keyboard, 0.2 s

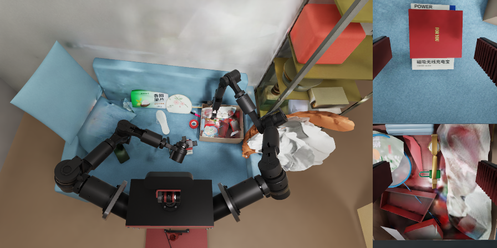R 203 1281 746, -5 100 3, 13 -3 99, 85. L 22 1383 550, 5 93 36, 98 -10 14, 84. Camera 1491, 2 89 46, 100 -2 0

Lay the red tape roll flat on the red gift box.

L> a37 r2 w9 k3 e1 l1
